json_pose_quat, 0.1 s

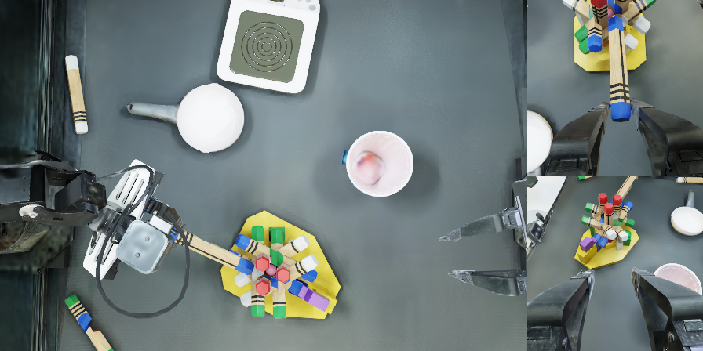R -47 -197 258, -15 83 -53, 98 18 0, 35. L -27 163 161, -26 -52 -81, -90 44 0, 19. Camera 7 -5 863, 7 6 -100, 0 -100 -6
{"right": {"position": [-0.047, -0.197, 0.258], "rotation": [0.371, -0.561, -0.671, -0.312], "gripper": 0.035}, "left": {"position": [-0.027, 0.163, 0.161], "rotation": [0.260, 0.502, -0.809, 0.163], "gripper": 0.019}}

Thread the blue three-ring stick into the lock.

{"right": {"gripper": 0.036}, "left": {"position": [-0.027, 0.162, 0.163], "rotation": [0.261, 0.501, -0.808, 0.165], "gripper": 0.000}}
